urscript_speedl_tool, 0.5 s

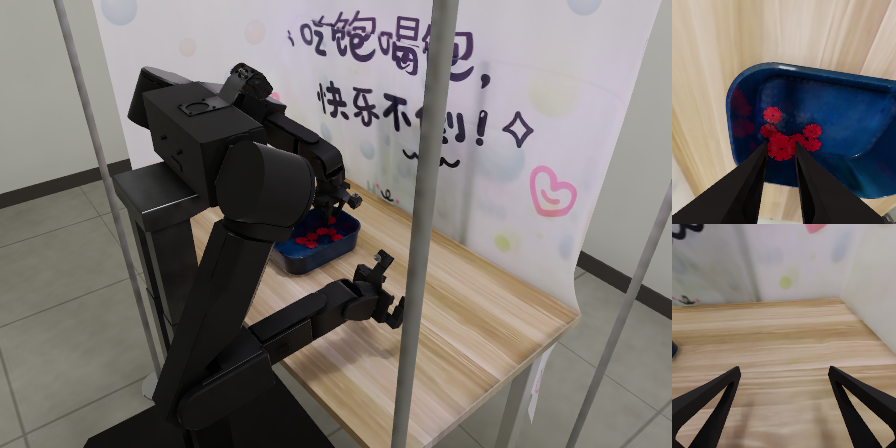R 132 786 889, 73 37 57, 61 3 -79, 99. L -15 797 1196, 5 100 4, -68 6 -73, 30. Camera 877, 0 56 83, 100 0 0

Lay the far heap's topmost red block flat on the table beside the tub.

speedl(in_tool([0.000, 0.000, 0.000, 0.00, 0.00, 0.00]), a=5) # right
rq_move(1) # right
speedl(in_tool([0.141, 0.008, -0.034, -0.05, 0.10, -0.18]), a=5) # left
rq_move(187) # left
